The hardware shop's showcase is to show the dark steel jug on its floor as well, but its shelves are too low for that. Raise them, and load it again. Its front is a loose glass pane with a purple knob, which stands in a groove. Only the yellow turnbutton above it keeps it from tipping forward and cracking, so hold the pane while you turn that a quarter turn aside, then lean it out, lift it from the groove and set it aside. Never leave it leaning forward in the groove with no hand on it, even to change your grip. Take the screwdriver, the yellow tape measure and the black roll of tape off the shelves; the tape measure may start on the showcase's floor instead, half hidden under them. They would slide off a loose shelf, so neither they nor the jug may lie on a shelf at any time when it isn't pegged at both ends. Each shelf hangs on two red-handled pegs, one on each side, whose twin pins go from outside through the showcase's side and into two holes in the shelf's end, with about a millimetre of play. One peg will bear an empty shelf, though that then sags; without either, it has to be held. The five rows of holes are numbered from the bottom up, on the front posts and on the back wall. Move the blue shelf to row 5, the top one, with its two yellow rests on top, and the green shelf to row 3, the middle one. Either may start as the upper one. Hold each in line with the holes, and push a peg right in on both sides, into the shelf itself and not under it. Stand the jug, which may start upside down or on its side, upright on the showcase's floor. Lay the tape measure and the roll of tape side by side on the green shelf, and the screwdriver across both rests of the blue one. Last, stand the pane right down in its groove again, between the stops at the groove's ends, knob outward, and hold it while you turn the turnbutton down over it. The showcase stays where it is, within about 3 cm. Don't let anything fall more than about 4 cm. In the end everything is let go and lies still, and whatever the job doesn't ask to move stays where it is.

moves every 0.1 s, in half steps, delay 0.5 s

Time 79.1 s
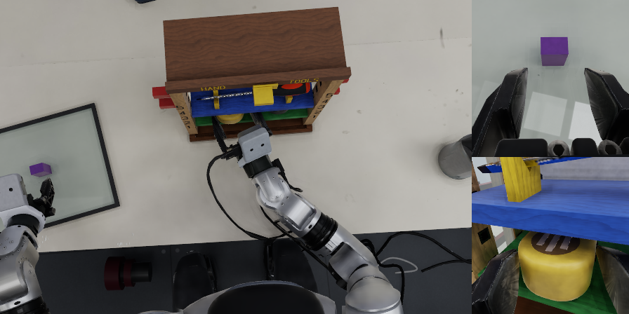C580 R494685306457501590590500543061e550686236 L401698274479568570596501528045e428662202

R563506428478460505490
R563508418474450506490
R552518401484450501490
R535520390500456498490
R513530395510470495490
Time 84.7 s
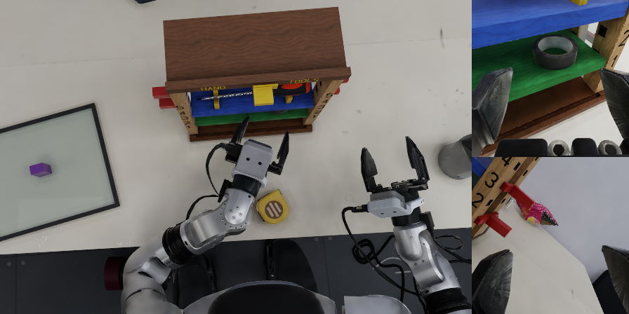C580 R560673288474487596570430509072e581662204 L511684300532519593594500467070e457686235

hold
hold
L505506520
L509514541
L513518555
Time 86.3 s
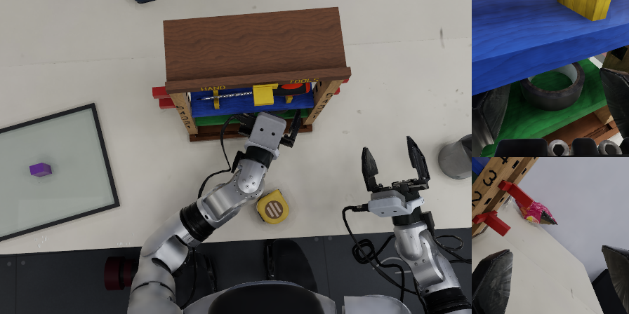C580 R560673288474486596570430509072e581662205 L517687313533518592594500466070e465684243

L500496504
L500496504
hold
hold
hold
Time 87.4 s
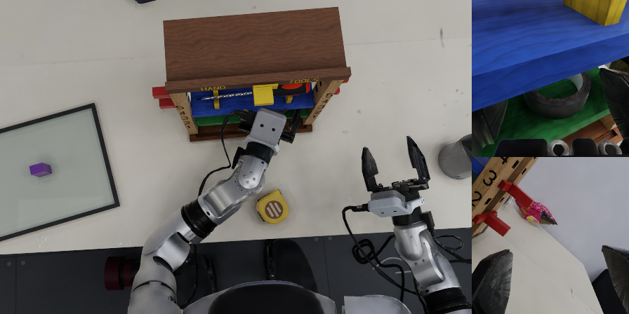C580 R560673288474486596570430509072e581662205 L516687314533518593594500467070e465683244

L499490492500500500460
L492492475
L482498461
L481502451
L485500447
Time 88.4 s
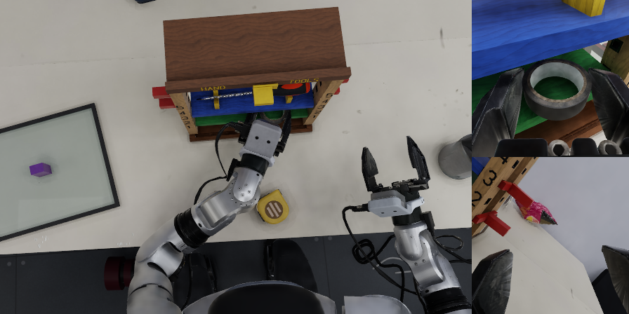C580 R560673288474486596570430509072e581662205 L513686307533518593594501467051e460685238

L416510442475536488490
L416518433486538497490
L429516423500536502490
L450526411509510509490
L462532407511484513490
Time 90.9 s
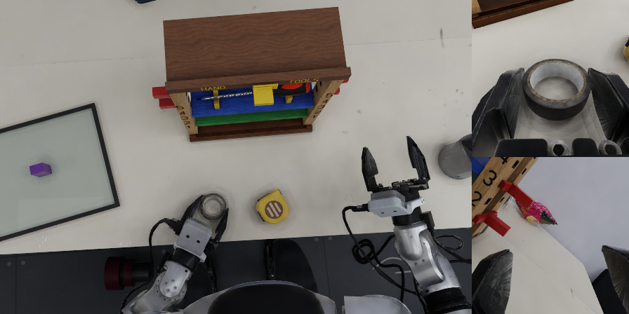C580 R560673288474486596570430509072e581662205 L486705265540532586591501458051e437673196

R409504516509470452460 L500500500500500500513
R376502522510460433473 L497498492500500500510
R374502522509460426492 L493496484
R378498524503466428500 L488486473
R384494527496470430500 L484478467500500498500
R402484524488478437500 L480456463
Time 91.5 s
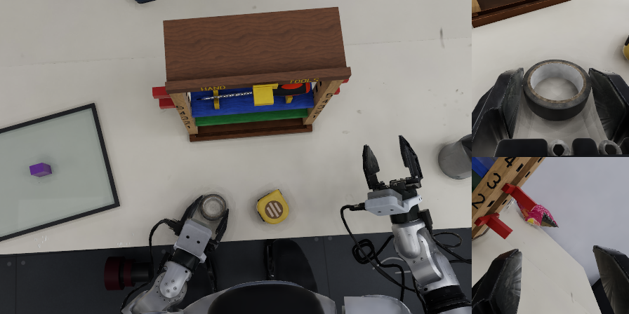C580 R556673290469486594565425511048e581663207 L486705265540532586591501458057e436673196

R419480521484482443500 L480438465
R445480515481488457500 L467440510525508510500
R463482512482492465500 L452450555545514523500
R482490507483496477500 L441468582560518540500
R490494505489498483500 L438478588565518548500
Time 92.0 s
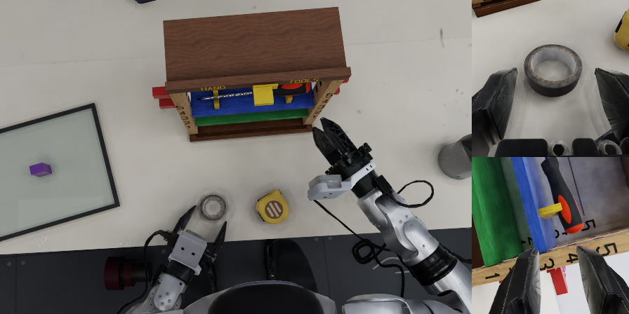C580 R526668297439510579510403520031e582663225 L483703257540535585590500457062e434667194

R498500504495500492500 L449482577569514556500
R500496504 L460484562568508562500
R502496504 L481480543564500570500
R502494504 L496476538559494574500
R502492504e496510502 L501470546551484577500
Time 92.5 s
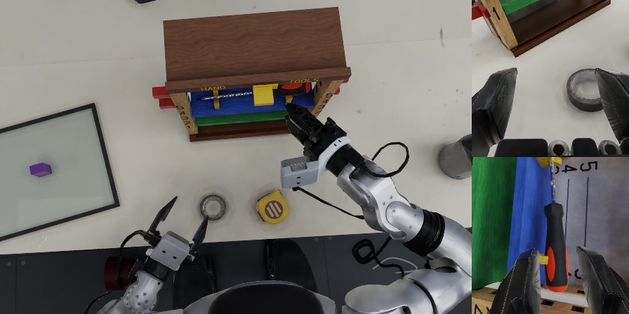C580 R516664299438533571485406531031e580660241 L473693267544516588582532453062e429661197

R502492504e494510502 L502460560549478577500
R504490506 L487450573537470575500e519538521
R504496504 L475448579526464570500e518538533
R502498502 L462446564515462555500
L457448547509464545500
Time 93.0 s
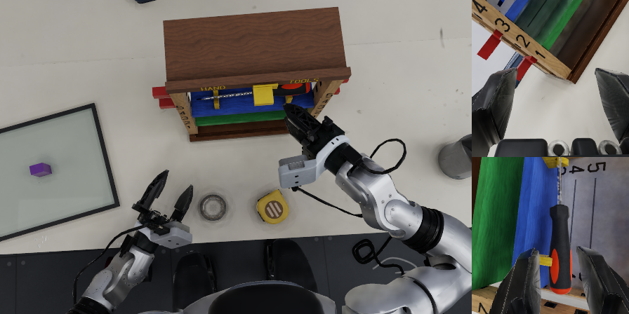C580 R516664299438536570484407533031e580660243 L471689277544498590550584478062e431668202

L464462524502474528500
L473470514503480518500
L483480509501488508500
L490484507504494504500
L494490506
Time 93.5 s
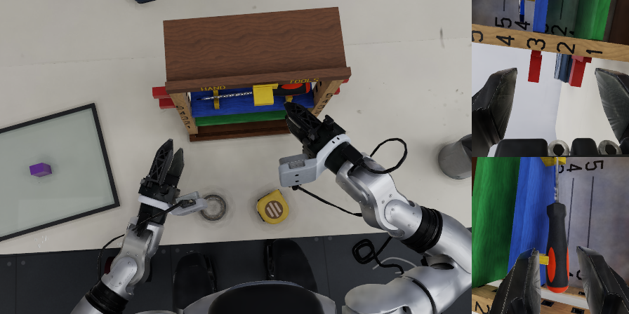C580 R516663300439534571484406531031e579661243 L468680291526499597507600499062e434674207

L494490506
L494490506
L494490506
L494492506
L496496504
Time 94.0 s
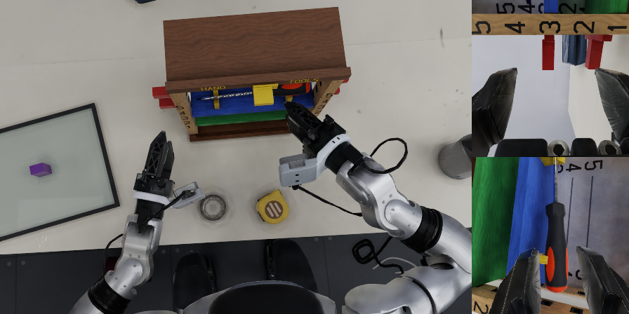C580 R516663300439534571484406531031e579661243 L466677292519501598500600499062e433674208

hold
hold
hold
hold
R483508519500500504500
R468516538500502506500
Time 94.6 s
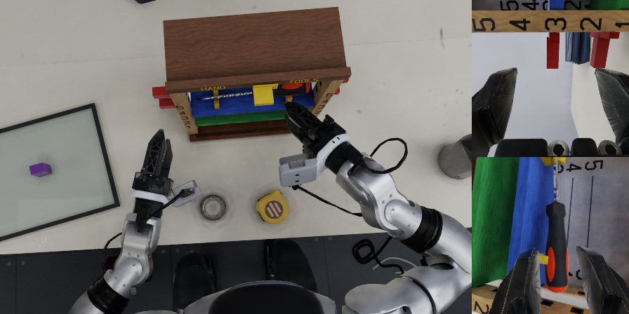C580 R516663300439534571484406531031e579661243 L465676292518500598499600500062e433675209

R465520542
R474522536
R480518529
R482512525
R487508515
R489504509
R494498506
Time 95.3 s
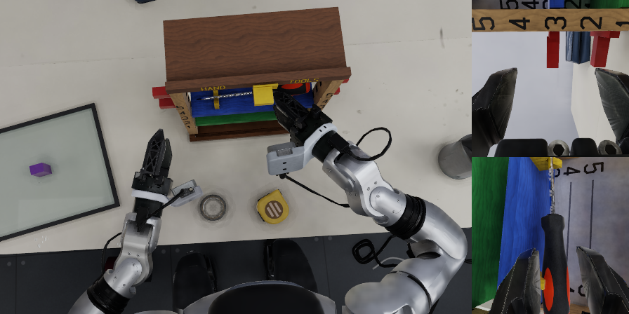C580 R511665305438533571487406531031e574664248 L465676293518500598499600501062e433675209

R494494504
R496492500
R496494500
R496492500
R496492500
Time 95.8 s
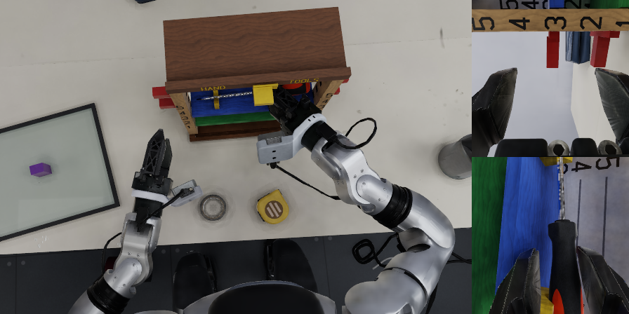C580 R508669310439534572486407533031e571665251 L465676293518500598499600500062e433675209

R496494500
R498498500
R498498498
hold
hold
hold
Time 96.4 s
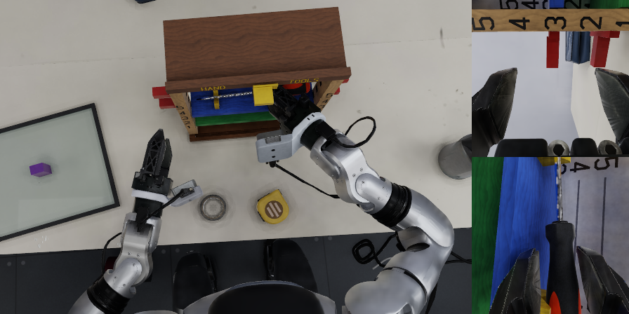C580 R508668310439534572486406532031e571665251 L465676293518500598499600500062e433675209

hold
R500500500500500500469
R500500500500500500469
R500502500498500500481
R502502500498500500481
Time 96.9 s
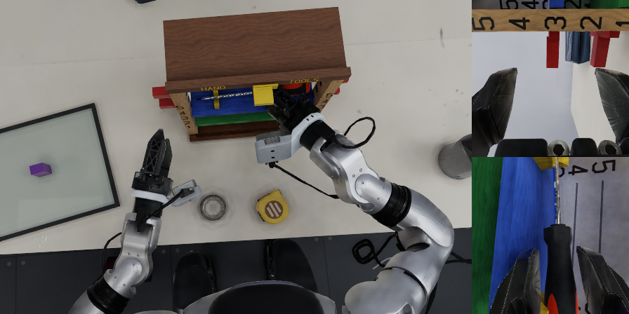C580 R508668309438533572486406531031e571665251 L465676293518500598499600500062e433675209

R500502500500500500481
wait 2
R500494500506500504490
R498486500512498507490
R498476496517498509490
R497470492521498511490
R500474474517498509490
R501482458512498505490
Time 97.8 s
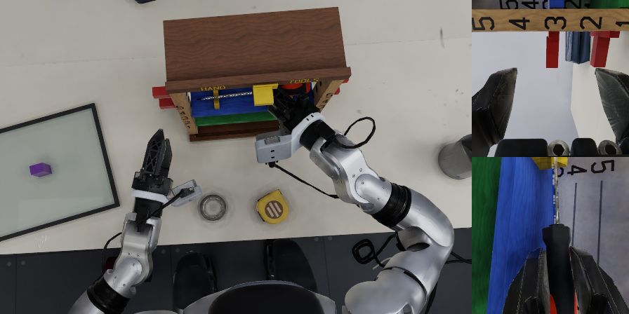C580 R508667309438532572487406531020e571665251 L465676293518500598499600500062e433675209

R504486442506498502490
R504492432
R514516443484502499490
R523542459464506498490
R542570473440512496490
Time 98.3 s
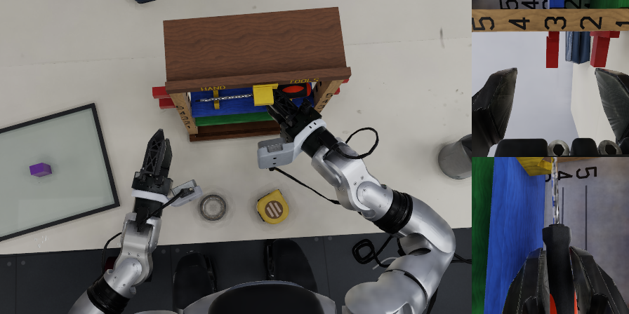C580 R508665306436522574492403522020e572666247 L465676293518500598499600500062e433675209

R554586475424514497490e510504477
R570582464420520499490e514500467
R583572455422524501490
R594558446428528503490
R596544442433528508490
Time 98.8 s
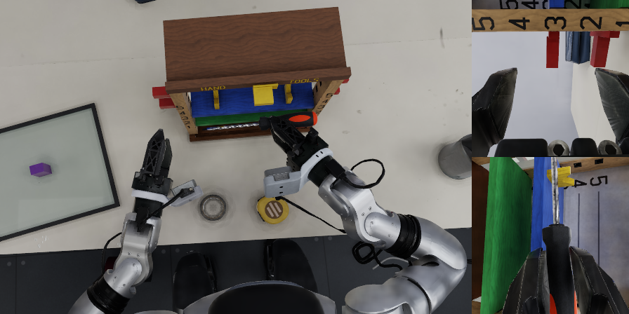C580 R512672295439537570491409541020e577667240 L465676293518500598499600500062e433675209

R600542446437528512490
R601542452439526514490
R601544450443516514490
R602544444443508512490
R584542447455502509490
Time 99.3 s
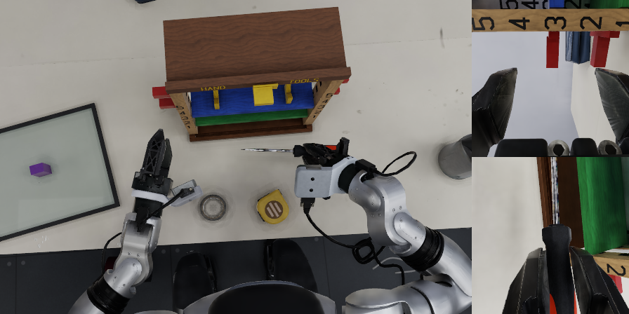C580 R532689285451574546504448586020e581665231 L465676293518500598499600500062e433675209

R567542454466498506490
R536540470482498503490e506484496
R517538485492498501490e504488500
R501528492
R498520494
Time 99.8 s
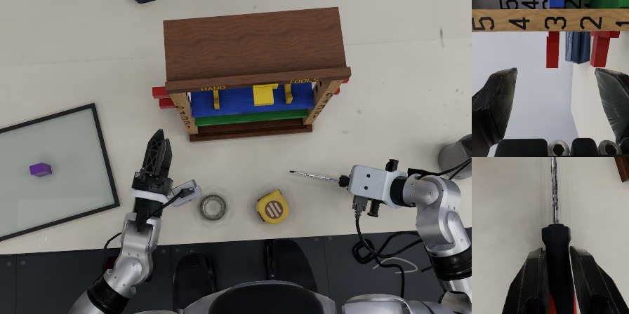C580 R554700273449584517519491598020e584662221 L465676293518500598499600500062e433675209

R498512496
R498508498
R500504498
R500504498e504490500
R500504496
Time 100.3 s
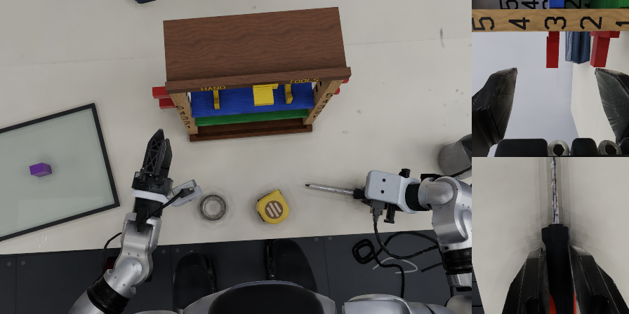C580 R559706269448585509517500599020e585660220 L465676293518500598499600500062e433675209

R500504496
R500504496
R500504496
R500502496
R500502496
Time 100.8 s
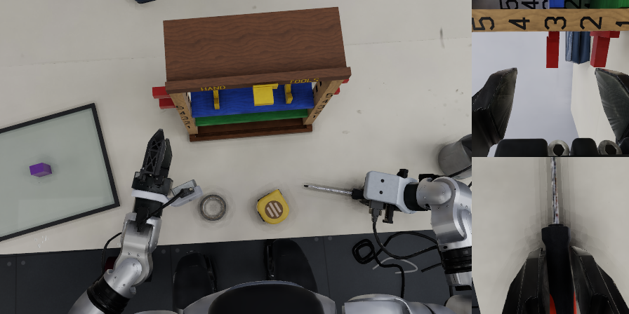C580 R559707269448585509516499599020e585660220 L465676293518500598499600500062e433675209

R500504496498502500514
R500504496498502500510
R506494496498502500507
R510482497
R518464497
R522454497
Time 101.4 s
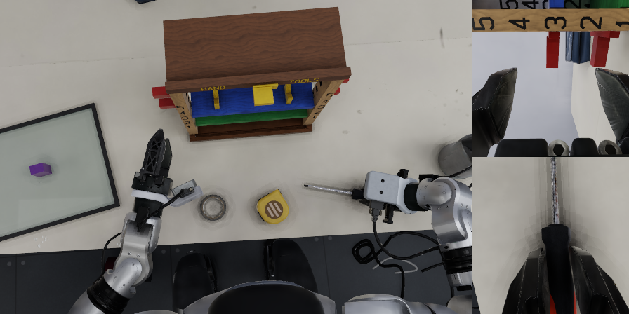C580 R559707270448585510517499599022e585659220 L465676293518500598499600500062e433675209

R519442513518498497500
R514434529534498494500e507462480
R489438553563496486500e502480468
R465444574585496481500
R451450579600496478500
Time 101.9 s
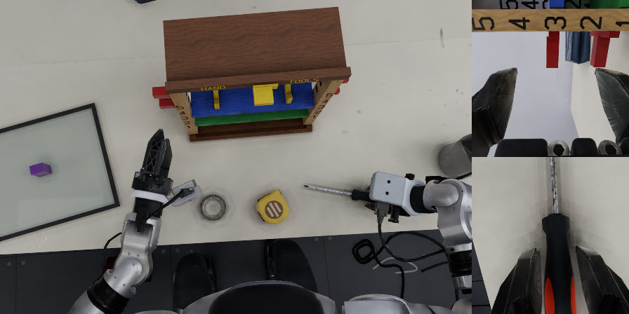C580 R561705268449585509519501598030e586657219 L465676293518500598499600500062e433675209

R451452575600498474500
R453448571600498474500
R454448567596498476500
R454448561593498480500
R452448557591496482500
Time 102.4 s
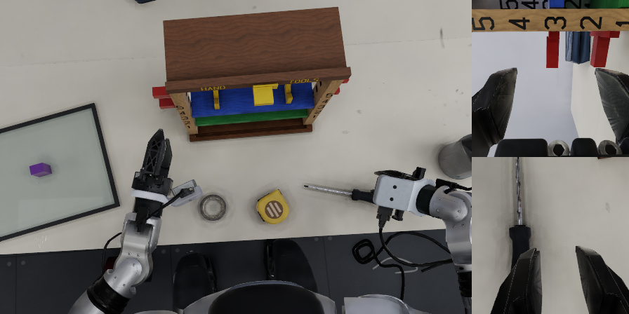C580 R559693278456577547517456588030e585656212 L465676293518500598499600500062e433675209

R455456543579496485500
R462466534565496486500
R471480518543496489500
R477488511529496492500
R486496503514496495500
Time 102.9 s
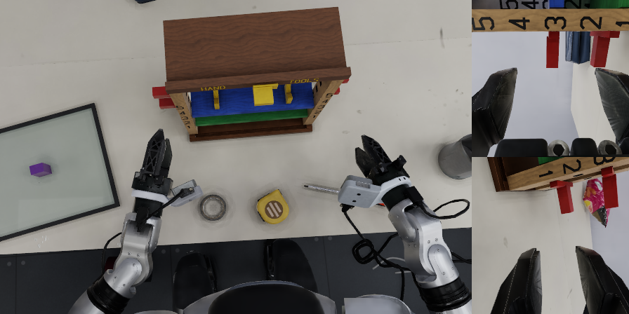C580 R550681293466529589507406534030e580666210 L465676293518500598499600500062e433675209

R490498499506498498500
R492498497
R492496497
R492498497
R492498497
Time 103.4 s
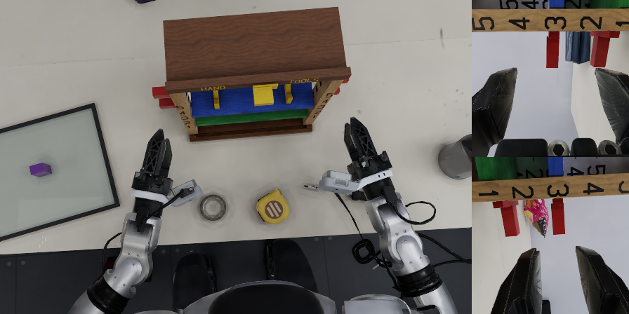C580 R545676299467501594500400501030e576673213 L465676293518500598499600500062e433675209

R494498498
R496496500
hold
hold
hold
hold
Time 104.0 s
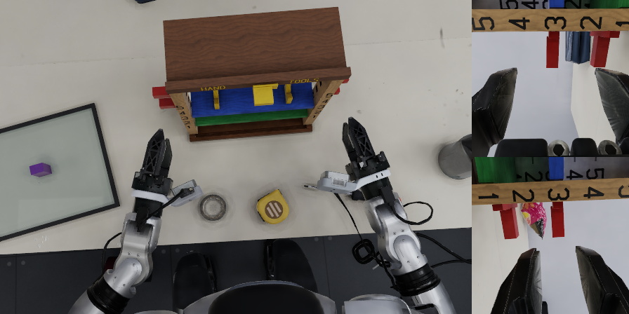C580 R544676298466501594500400501030e576673213 L465676293518500598499600500062e433675209

R491500521 L503500522500500500471
R483500545 L505500546500500500471
R482504559498500498500 L508506561496498498483
R484512559 L506514561494498498500
R487514551 L507516553494500500500
R489514545 L505516546
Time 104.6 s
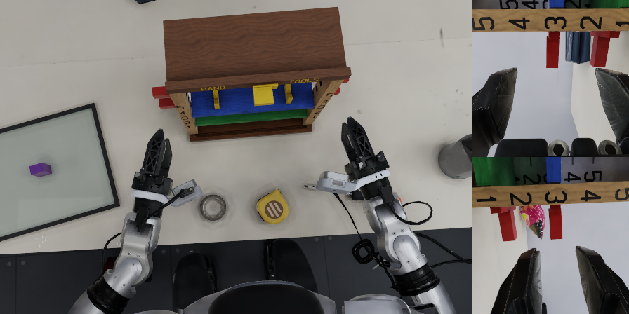C580 R543675299465500594500400500030e576674214 L465675293518499598499600501056e434675210

R491512540 L507512541
R492508538 L508508539
R494508532 L506508532
R496506528 L504506528
R499504520 L505504518
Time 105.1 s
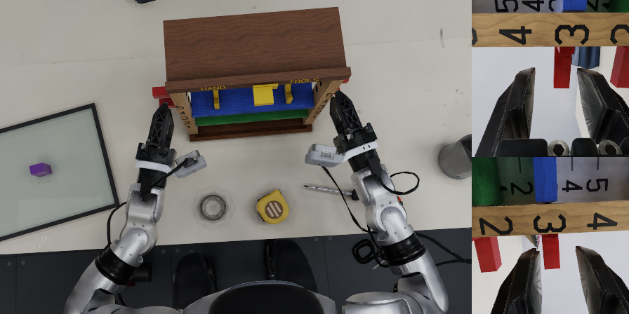C580 R538674312464499593500400499030e572677227 L467675307517498598499600502033e436678222

R499502514 L503502512
R499500508 L504502506
R500498504 L504500504
R500498504 L504498502
R502496504 L504496502
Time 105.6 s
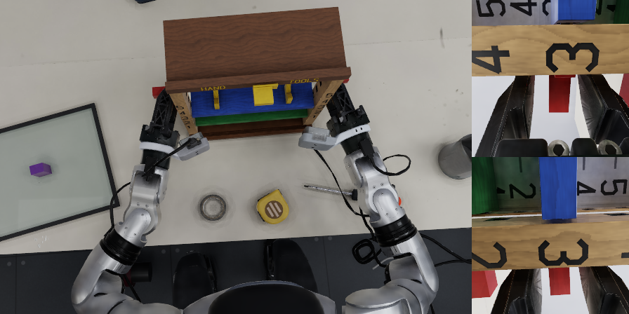C580 R537675318465500594500400500030e570678233 L467676313517499598498600501033e438678228

R502496504 L504496502
L502498502
hold
hold
L500498500500500498467
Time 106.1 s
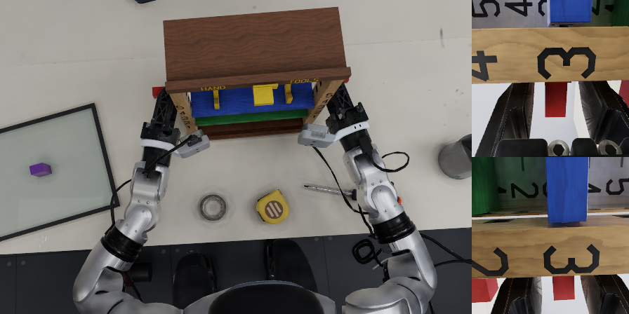C580 R536676319465501594500400501030e570678234 L468676314517500598499600500033e439678228

L500498500500500498467
L500498500500500500482
L500496498502500500485
L498496498502500500485
L498496500500500500485
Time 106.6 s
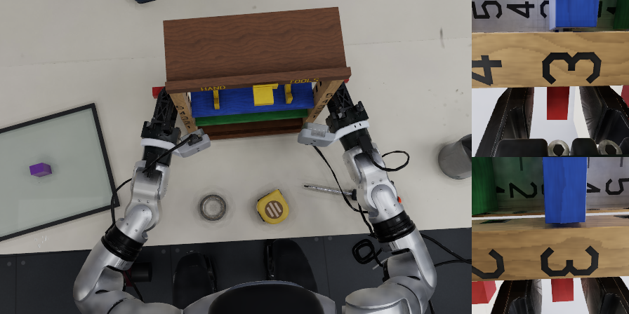C580 R536676319465501594500400501030e570678235 L468676314518500598499600500026e439678229

L490498499
L482498497
L476498496
L472498496
L500500500500500500490
L500500500
hold
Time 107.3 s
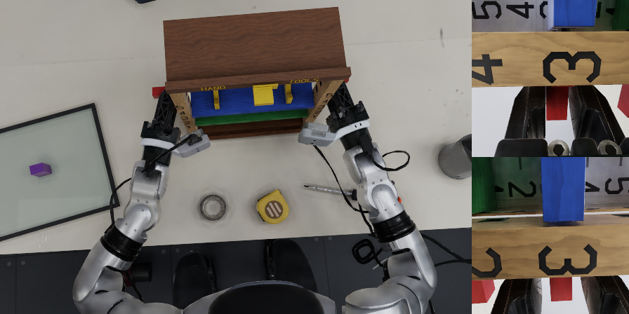C580 R537676319466501594499400500030e570678235 L468676314519501598500600499016e438678228

hold
hold
L490498499
L482498499
L476498498502498500490
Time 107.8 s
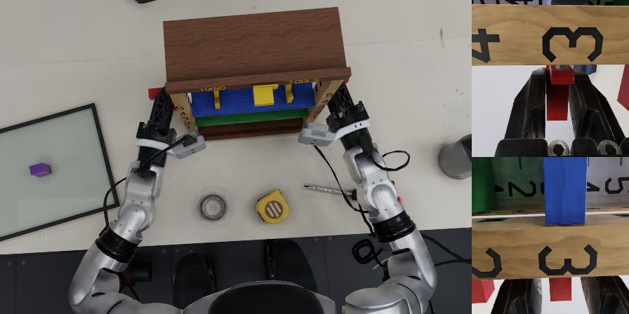C580 R537676319466501594499400500030e570678235 L466676314520501598500600499016e437677228

L470498498
L464498500504494502490
L470498500
L470498500
L468498500
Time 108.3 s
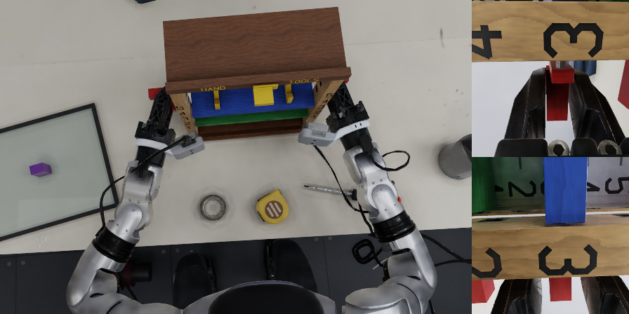C580 R537676319466501594499400500030e570678235 L466676313522502598500600498016e436677227

L468498500502494500490
L468498500502494500490
L468498502
L468498502
L472498502
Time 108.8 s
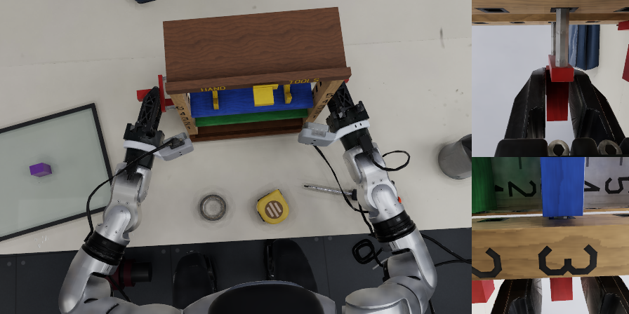C580 R537676319466501594499400500030e570678235 L461676313521500598499600500016e434675225

L470498502500494500490
L470498502502494500490
L470498502502494500490
L476498502502494500490
L482500501500494500490
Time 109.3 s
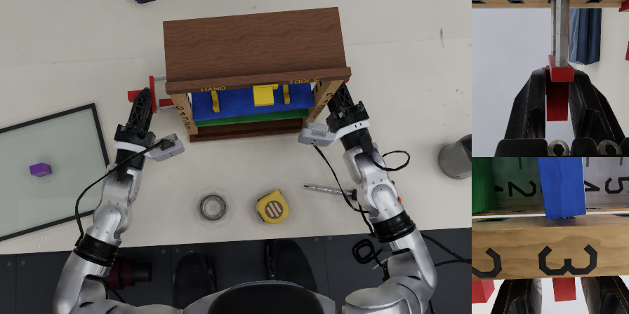C580 R537676319466501594499400500030e570678235 L457676312521500598499600500016e433673224

L488502501
L490504499
L492504499
L494504500
L496504500
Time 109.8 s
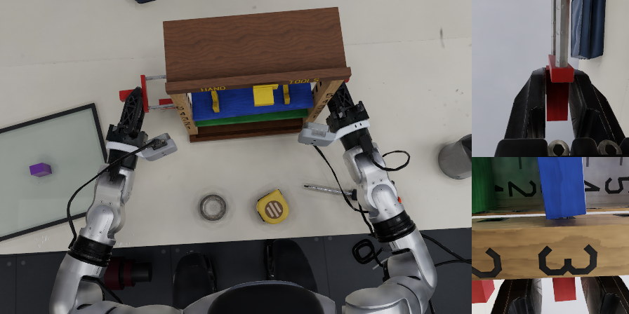C580 R537676319466501594499400500030e570678235 L453675313519498598499600502016e432673223

L496502500
hold
hold
L486494499
L472486498
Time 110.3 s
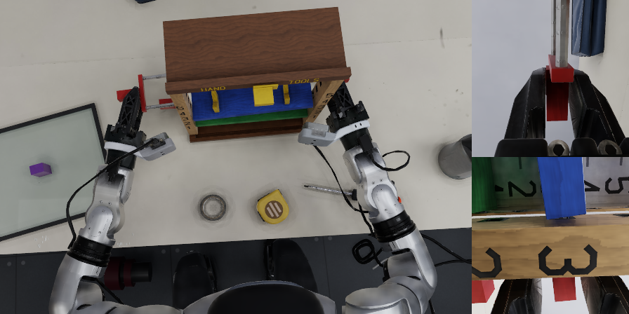C580 R537676319466501594499400500030e570678235 L453675313518498598499600502016e432672223

L478462499
L492440497
L502430498
L504428498
L510446501
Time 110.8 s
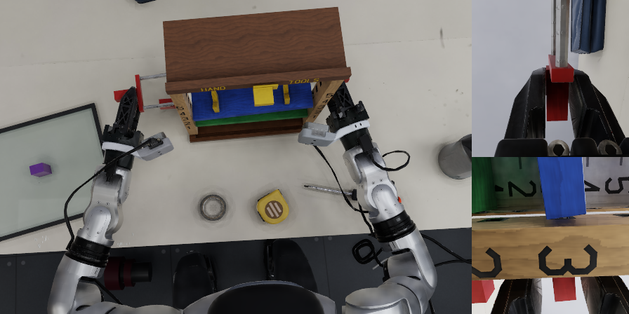C580 R537676319466501594499400500030e570678235 L450675312517500599498600501016e431671223

L518458501
L518478503
L518488503
L514498503
L510498503
